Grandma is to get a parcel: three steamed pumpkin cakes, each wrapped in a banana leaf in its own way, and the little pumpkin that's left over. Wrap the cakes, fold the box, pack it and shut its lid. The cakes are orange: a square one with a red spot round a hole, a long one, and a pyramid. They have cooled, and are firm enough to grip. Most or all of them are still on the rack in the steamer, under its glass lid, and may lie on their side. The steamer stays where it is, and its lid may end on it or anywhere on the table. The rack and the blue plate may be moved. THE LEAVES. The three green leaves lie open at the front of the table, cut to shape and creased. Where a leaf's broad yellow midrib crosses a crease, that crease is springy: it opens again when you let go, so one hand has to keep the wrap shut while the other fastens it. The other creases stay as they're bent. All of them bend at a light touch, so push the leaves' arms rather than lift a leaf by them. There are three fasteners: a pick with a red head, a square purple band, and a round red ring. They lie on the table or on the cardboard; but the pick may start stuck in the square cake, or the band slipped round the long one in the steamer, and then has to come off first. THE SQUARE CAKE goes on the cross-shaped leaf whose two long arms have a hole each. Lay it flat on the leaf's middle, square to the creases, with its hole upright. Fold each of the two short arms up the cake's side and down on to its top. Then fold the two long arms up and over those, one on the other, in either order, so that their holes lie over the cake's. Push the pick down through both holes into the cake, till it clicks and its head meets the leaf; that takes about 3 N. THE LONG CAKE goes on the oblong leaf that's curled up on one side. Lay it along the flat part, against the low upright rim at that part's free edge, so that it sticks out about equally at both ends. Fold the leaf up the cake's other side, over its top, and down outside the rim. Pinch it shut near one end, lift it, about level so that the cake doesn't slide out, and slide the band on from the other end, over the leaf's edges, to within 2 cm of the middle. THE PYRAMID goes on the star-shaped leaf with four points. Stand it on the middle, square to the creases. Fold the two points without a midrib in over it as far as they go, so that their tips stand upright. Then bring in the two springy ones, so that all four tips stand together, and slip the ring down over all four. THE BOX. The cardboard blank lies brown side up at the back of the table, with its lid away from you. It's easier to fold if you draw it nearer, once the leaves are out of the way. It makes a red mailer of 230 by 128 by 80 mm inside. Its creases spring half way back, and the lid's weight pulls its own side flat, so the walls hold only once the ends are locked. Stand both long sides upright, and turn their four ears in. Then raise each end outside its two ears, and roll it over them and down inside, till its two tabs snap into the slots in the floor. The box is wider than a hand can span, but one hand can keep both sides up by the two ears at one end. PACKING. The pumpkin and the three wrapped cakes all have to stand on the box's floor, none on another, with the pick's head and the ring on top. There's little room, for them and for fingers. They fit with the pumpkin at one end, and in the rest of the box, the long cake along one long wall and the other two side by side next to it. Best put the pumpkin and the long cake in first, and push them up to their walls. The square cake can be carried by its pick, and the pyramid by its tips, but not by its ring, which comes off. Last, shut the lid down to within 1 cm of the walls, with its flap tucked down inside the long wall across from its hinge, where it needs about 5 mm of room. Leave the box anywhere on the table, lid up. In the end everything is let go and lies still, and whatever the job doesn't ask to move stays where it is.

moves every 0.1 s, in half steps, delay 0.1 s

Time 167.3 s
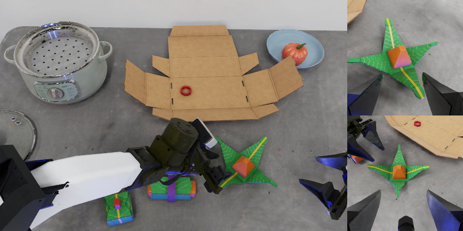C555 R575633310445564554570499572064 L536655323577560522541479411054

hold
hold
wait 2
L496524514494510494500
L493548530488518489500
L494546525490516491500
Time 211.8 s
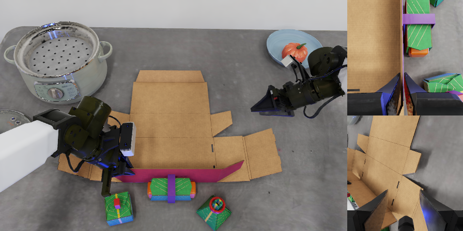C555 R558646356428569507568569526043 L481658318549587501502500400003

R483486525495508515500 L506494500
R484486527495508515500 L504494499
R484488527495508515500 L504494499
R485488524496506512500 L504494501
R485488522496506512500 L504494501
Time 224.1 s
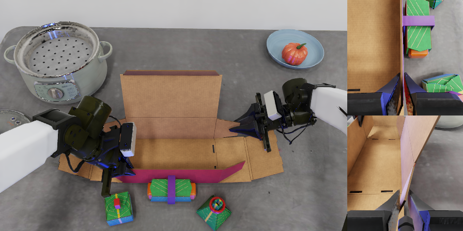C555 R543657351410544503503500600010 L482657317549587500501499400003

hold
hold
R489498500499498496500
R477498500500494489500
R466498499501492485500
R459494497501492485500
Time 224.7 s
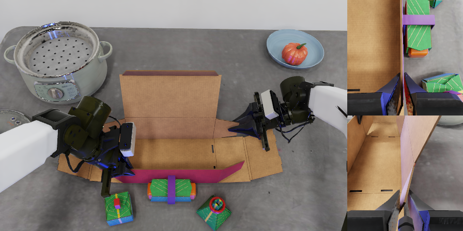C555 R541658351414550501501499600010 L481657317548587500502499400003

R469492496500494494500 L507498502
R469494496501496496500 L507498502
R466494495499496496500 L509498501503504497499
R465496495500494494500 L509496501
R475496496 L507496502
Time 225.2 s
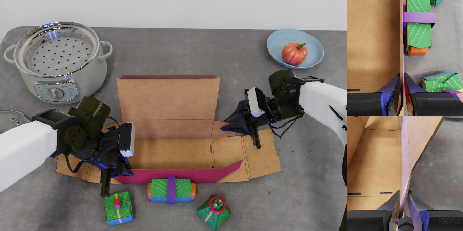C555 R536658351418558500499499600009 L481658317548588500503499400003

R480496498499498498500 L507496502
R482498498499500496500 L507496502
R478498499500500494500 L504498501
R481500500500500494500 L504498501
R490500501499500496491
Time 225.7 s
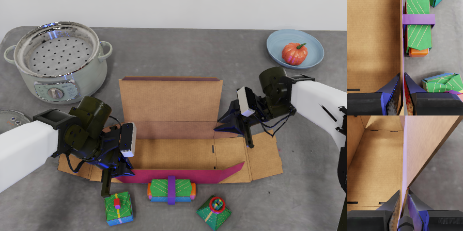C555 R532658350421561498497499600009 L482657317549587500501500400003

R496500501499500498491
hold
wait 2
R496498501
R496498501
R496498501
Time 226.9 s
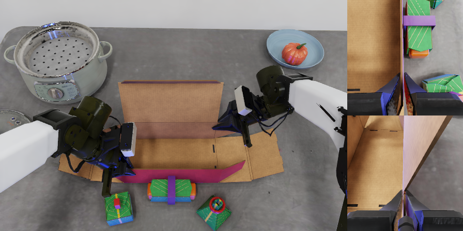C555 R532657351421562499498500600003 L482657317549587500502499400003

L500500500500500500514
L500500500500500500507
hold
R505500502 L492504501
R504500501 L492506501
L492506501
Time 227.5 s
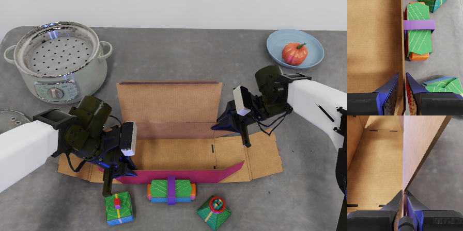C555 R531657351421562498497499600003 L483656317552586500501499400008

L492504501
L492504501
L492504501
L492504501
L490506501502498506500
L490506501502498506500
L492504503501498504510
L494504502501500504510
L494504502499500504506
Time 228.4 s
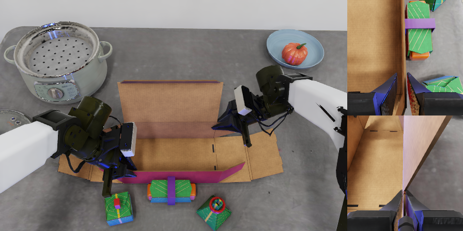C555 R532657351421561498498500600003 L483657317551586500501500400013

L496502499
L495504498
L494504496
L494504496499500503520
L494504496499500503520
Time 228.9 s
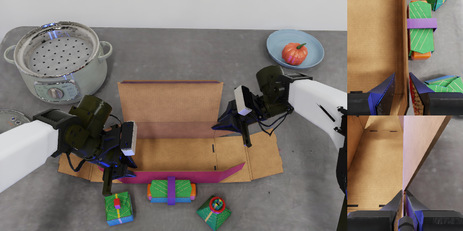C555 R532657351421561498498500600003 L483656318550586501501500400021

L495504498499498503510
L495504498
L497504497
L497502499
L467498503511502496510
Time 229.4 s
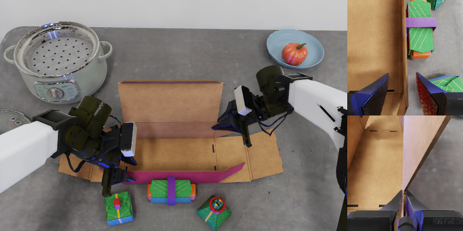C555 R532657351421561498498500600003 L482657318550587501501501400036

L438494509522506490510
L446492508519506489505
L457492515526508489515
L453490523532506489515
L462486543538502493530
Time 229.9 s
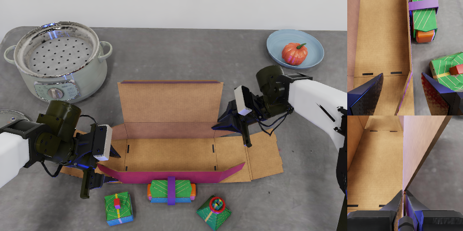C555 R532657351421561498498500600003 L469655321557581516500519402059

L481486553539500497524
L494488561518486496515
L497490565498474494505
L497496541492480496500
L499496534486476496500
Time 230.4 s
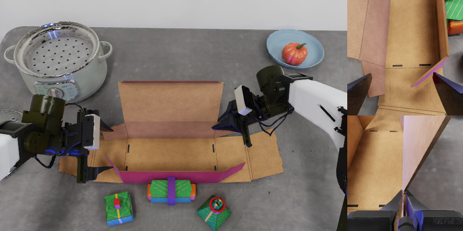C555 R532657351421561499498500600003 L468653333557576531509532406085

L502496535477470495500
L502500523482478496500
L501510504476488498500
L502518495467496497500
L503522490463498496500
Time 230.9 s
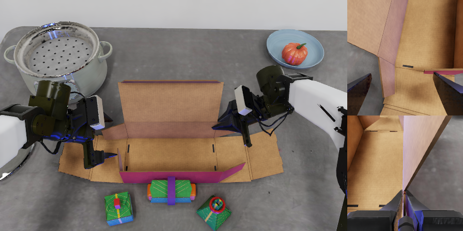C555 R532657351421561499498500600003 L468652339555579528521519404085

L504522486462500494500
L509516482475508496483
L511512477487514498483
L514508478494516500491
L513504483495512498500
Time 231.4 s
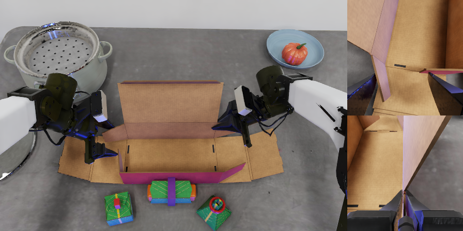C555 R532657350421561498498500600002 L469656338556582511517502402069

L514504480495518498489
L518502479495524498489
L521502476494526496493
L518502479494518496500
L514500480494510494500
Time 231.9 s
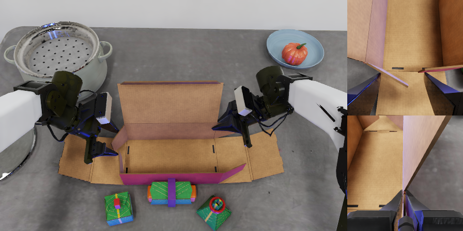C555 R532657350421561498497500600002 L471656337556583505504503400058

L511500483494506494500
L511500483494504494500
L510500486494502496500
L510500486494502496500
L509500488494502496500
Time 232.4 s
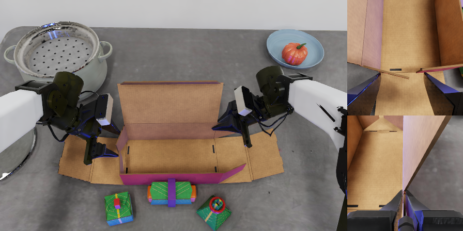C555 R532657350421561498497500600002 L471656336557582504503503400058

L509500488494502496500
L509500488494502496500
L509500488494502496500
L509500488494502496500
L509500488494502496500
L506500494
L503500497
hold
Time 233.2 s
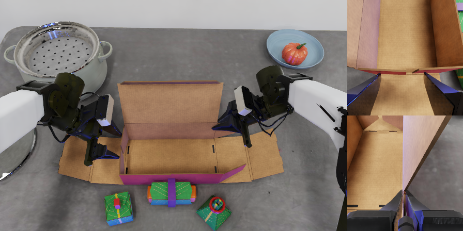C555 R532657350421561498497500600002 L472656335558581501502500400058

hold
L501472497
L501444497
L515438478501500502491
L529448456501500504491
L533476442499498509481
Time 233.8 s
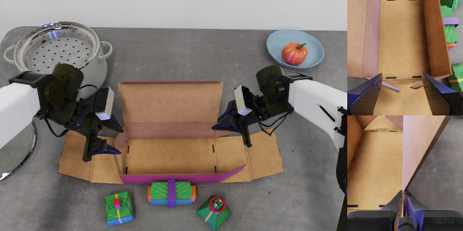C555 R532657351421561498498500600002 L475647332559580500500501400052

L529496443500496511485
L528506448502494512492
L513504476503494509500
L516502480505494509486
L522506467504494511486
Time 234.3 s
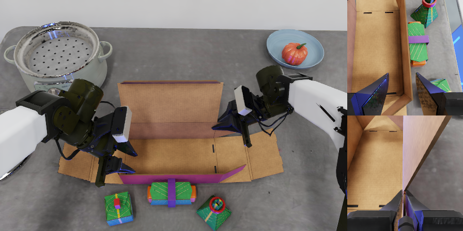C555 R532657351421561498498500600002 L484645317557582497498498400032

L533502450504494511492
L515502478505492509500
L516502480507492508487
L523504469507494508487
L535502454505494509494
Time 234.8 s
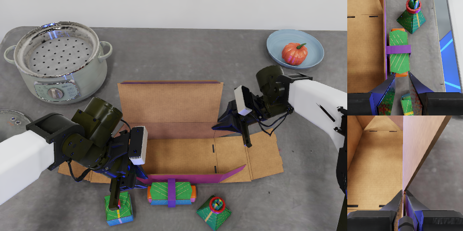C555 R532657351421561498498500600002 L491645305553584497498498400011

L519502481506492506500
L520518491506492506494
L528536488506492506494
L526530491508494506500
L522538509510492503500
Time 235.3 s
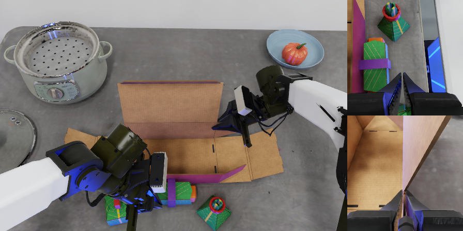C555 R532657351421561498498500600002 L499650295550586495497496400000

L525554517509492501500
L523554524509492501500
L519540536509492501500
L511516549511494500500
L503504556509494501500
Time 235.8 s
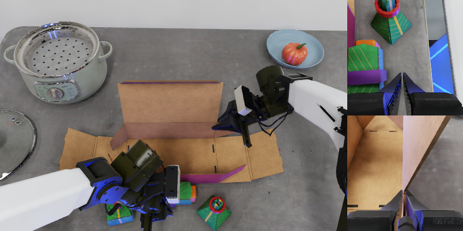C555 R532657351421561498498500600002 L505661295550587496498496400000

L497498552509494501500
L494500538507496502500
L494500532507496502500
L492500539510496503500
L492500545511494502500
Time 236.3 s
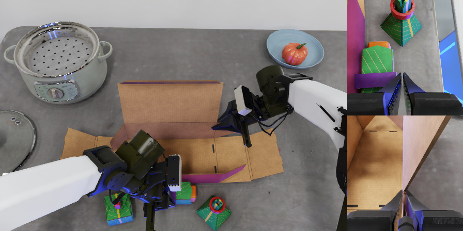C555 R532657351421561498498499600002 L506661300551586494498494400000

L494498549514494504500
L492500543514494504500
L490500537515494505500
L491500529515492505500
L491500522515492505500
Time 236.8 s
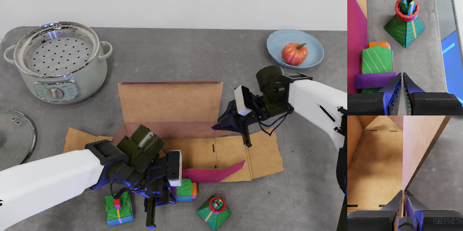C555 R532657351421562499498499600002 L506661302551585493497493400000

L491500522514492504500
L493500515512494504500
L493498511510494503500
L493498511510494503500
L495498515508494504500
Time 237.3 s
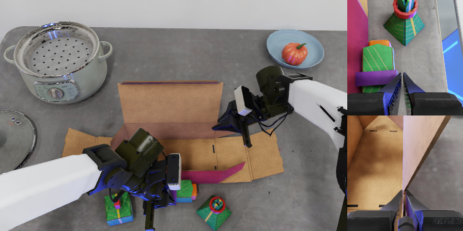C555 R532657350421562498498500600002 L505661301550586496497497400000

L495500517508494504500
L496500518508494504500
L493500517508494504500
L493500517507494502500
L493500517507494502500
L496498518507494502500
L496498518507494502500
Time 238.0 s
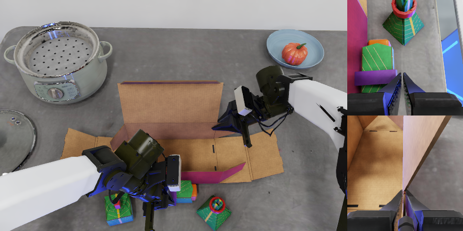C555 R532657350421561498498500600002 L505661301550586496498497400000

L496498518507494502500
L496498518507494502500
L496498518507494502500
L496498518507496502500
L495498517507496502500
L496498514507496502500
L496500514507496502500
L496500514507496502500
L496500514507496502500
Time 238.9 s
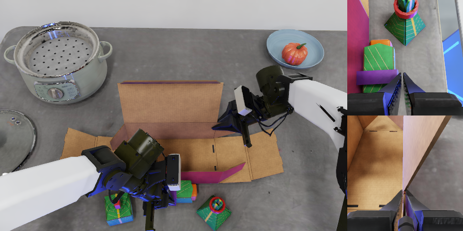C555 R532657350421561498498500600002 L505661301550586497499498400000

L496500514505496502500
L496500514505498502500
L496500514505498502500
L496500514505496502500
L496500514505496502500
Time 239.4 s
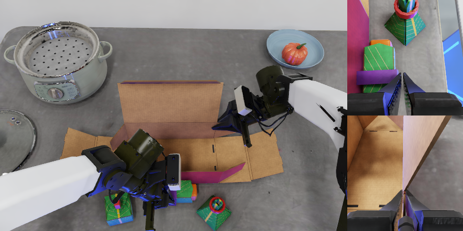C555 R532657351421561498498500600002 L505661301550586497499498400000

L496500514507496502500
L496500514507498502500
L496500514507498502500
L484454508505498502500
L472408504505496502500
L455420516504494501514
L440462527501494502508
L433484534497494503500
L442488539500496500505
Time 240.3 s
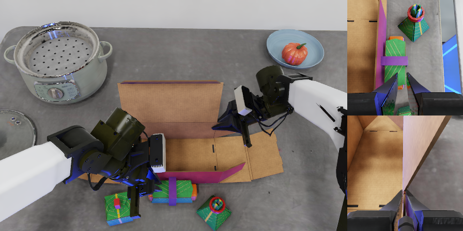C555 R532657351421561498498500600002 L495646307550586503505500400007

L444496545501496497506
L442502548501496497500
L460502531
L460502531499498498508
L453502540499496498508
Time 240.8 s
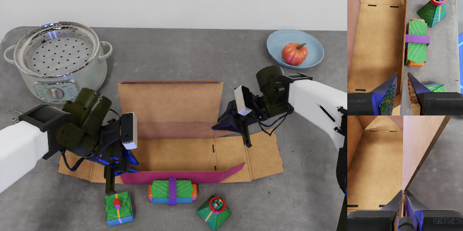C555 R532657351421561498498500600002 L484646316552585505510500400014

L443502550501494497505
L462502530
L462502530499498498507
L452502538499496498507
L440502546499494498500
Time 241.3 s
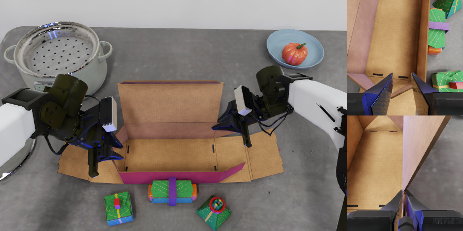C555 R532657351421561498498500600002 L472646328553584509516500401027

L461502528
L457498517502494493500
L441492514502486489500
L434492517504482488500
L437486507506482487486
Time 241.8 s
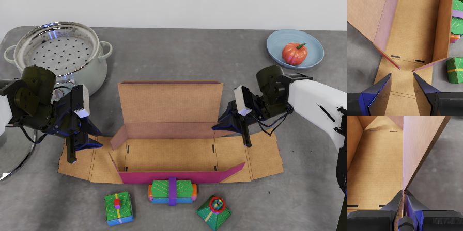C555 R532657351421561498498500600002 L460646334556581514524500403027

L435482502507480485486
L439482500507480485492
L439486500507480483492
L434488500507478483493
L442490499507480485500
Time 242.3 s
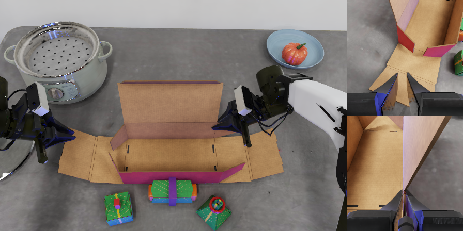C555 R532657351421561498498500600002 L445643335562573528542500409007

L451512498510480486496
L451534500511478483500
L456534503508480487500
L468542507509482488500
L476556504509482490500
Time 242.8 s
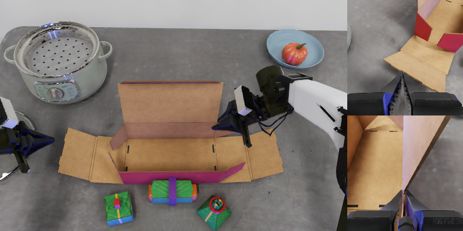C555 R532657351421561498498500600002 L433648334564564544557500418000

L474568505509480490500
L481538507508488493500
L496540508506494498500
L508554506
L507550502
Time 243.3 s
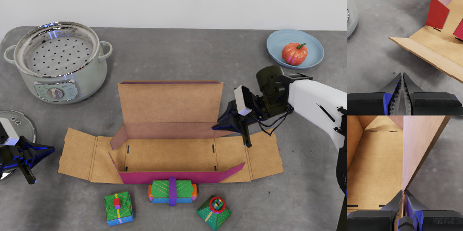C555 R532657351421561498498500600002 L430661334562558552565499424000

L529520505
L555500506
L548496504
L544480506
L552466503
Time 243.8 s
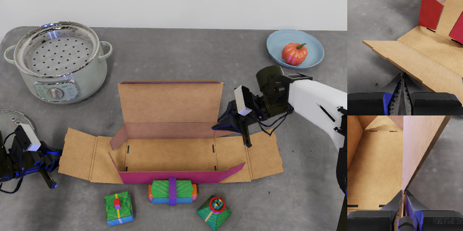C555 R532657351421561498498500600002 L440665335563558552564500423000

L566456502
L566458502497496503500
L566468502492494507500
L566476502490494508500
L544492497489494506500
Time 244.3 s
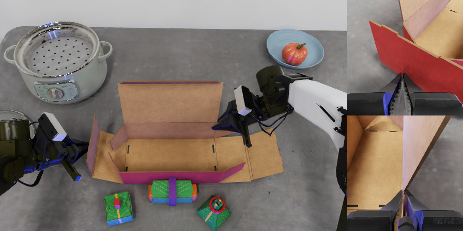C555 R532657351421561498498500600002 L457655335561560552564502423000

L541502496486486509500
L549508495482478515500
L564508495478474516500
R496498499 L560520490474472516500
R496498499 L527528486477478512500
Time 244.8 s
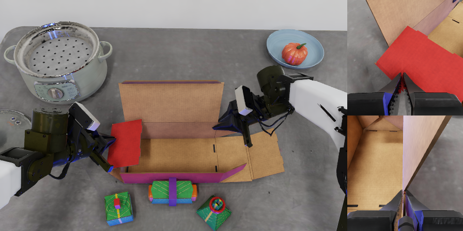C555 R532657351421562499498500600002 L471650337550567555572503431000

R496498499 L497530486484486510500
R496498499 L488522485481478511500
R496498499 L493510486476468515500
L494506483472462516500
L495498487475462513500
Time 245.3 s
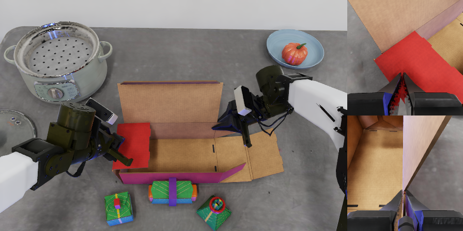C555 R532657351421562498498500600002 L474649337536576554582501443000

L497498491478460510500
L498496494484458508500
L497496499487456507514
L497496499489456506506
L500496500489456506500
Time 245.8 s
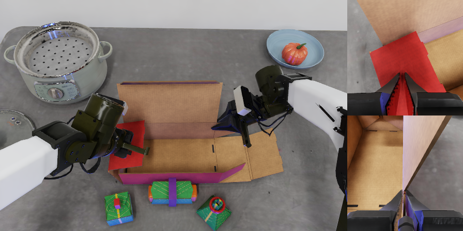C555 R531657351421562498497500600002 L476648335517585550595499470006

L499496498491456503500
L496498499493460505505
L494500500493466505506
L485504501496478508518
L478506499500490511516
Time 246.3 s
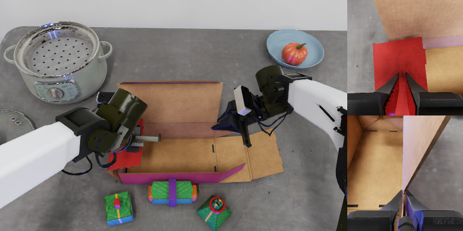C555 R531657351421561498497500600002 L477647335502589546600499497010

L482506498500496511509
L481506500500498511531
L477506500501498515530
L477506500501498515517
L481504500500498513500
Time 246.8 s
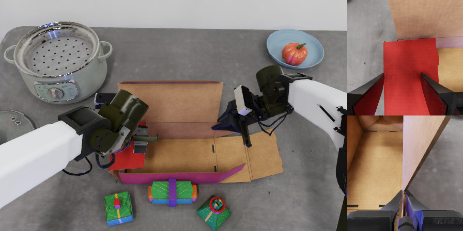C555 R531657351421561498498500600002 L475648335496589546600505500050

L483502500500498511500
L485502501501500508500
L487502500501500508500
L488502502500500506500
L488502502500498506500
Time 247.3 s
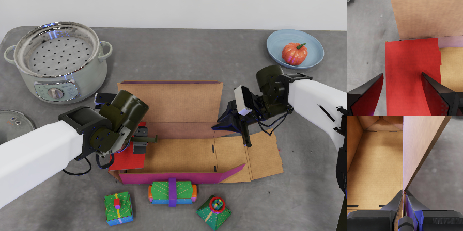C555 R531657351421561498498500600002 L474648335494589546600507500051

L489502500500498506500
L489502500502498506500
L490502501502498506500
L490502501502498506500
L490500501500498506500
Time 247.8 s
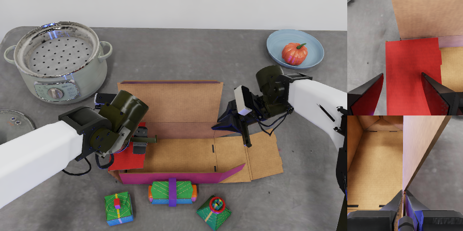C555 R531657351421561498498500600002 L474648335494589546600507500051

L490500501500498506500
L490502501502498506500
L490502501
L490500501
L490500501502498506500
L490500501502498506500
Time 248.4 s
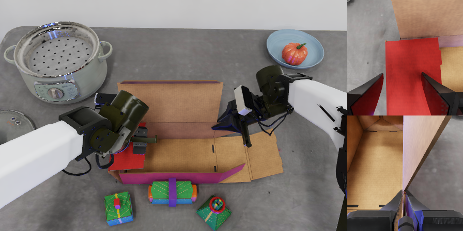C555 R531657351421561498498500600002 L474648335494589546600507500051

L490500501502500506500
L490500501500500506500
L492500503
L492500503
L492500503
L492500503
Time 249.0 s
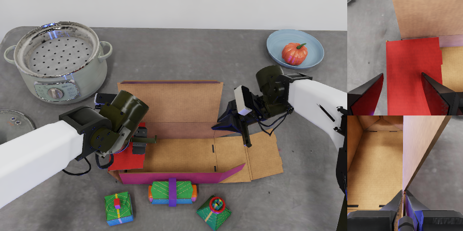C555 R531657351421561498498500600002 L473648335493589546600508500051

L494500502
L496500501
hold
hold
L489508500501498485508
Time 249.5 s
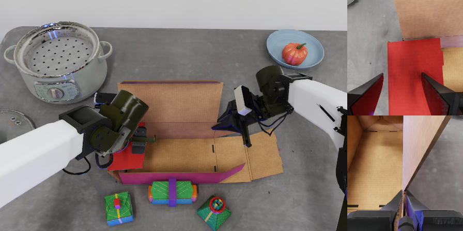C555 R531657350421561498498500600002 L473648335492588546600509500051

L483514500501500468508
L492514501500502458519
L505512502501504455515
L513512502501504455512
L520510502503504454505
